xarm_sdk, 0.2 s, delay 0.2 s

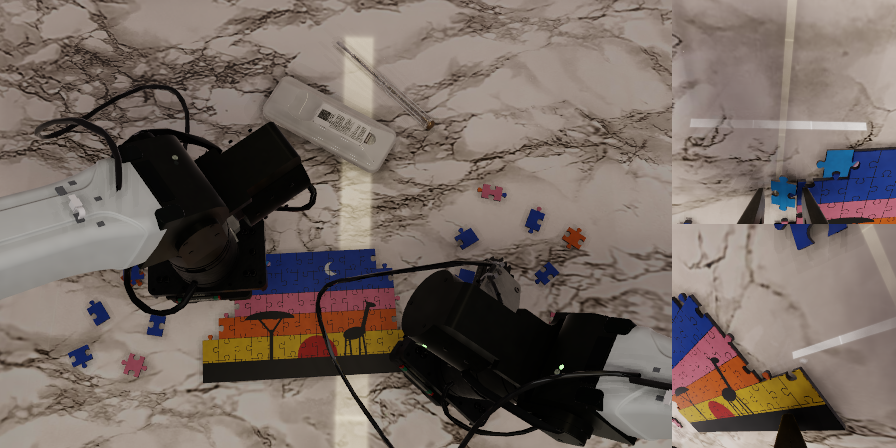R 150 -84 17, 19 44 -88, -53 -71 -46, 0. L 221 93 16, 0 -6 -100, 8 -100 6, 23. Camera -2 -4 859, 32 -1 -95, 2 -100 2
right.set_servo_cartesian([150.4, -84.0, 16.5, -152.2, 5.6, -33.8])
right.set_gripper_position(0)
left.set_servo_cartesian([221.3, 92.9, 15.6, 176.4, 0.2, 4.3])
left.set_gripper_position(209)

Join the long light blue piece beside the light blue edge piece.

right.set_servo_cartesian([156.2, -92.6, 10.5, -153.9, 4.4, -35.9])
left.set_servo_cartesian([221.5, 93.3, 63.5, 176.4, 0.1, 4.3])
left.set_gripper_position(208)
